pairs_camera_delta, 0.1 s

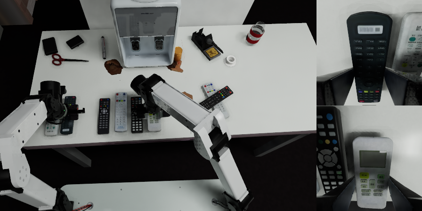R -19 47 924, 0 44 90, 100 -7 3, 54. L -370 41 913, -6 18 98, -100 4 -7, 45. Camera 893, 3 -41 -91

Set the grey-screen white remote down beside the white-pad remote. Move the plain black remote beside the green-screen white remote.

R: position x=-1 y=-3 z=+0 rotation rx=+1.0 ry=+0.0 rz=+0.7 grip=-41 | L: position x=+2 y=-2 z=+2 rotation rx=+0.7 ry=+1.1 rz=+0.0 grip=-45
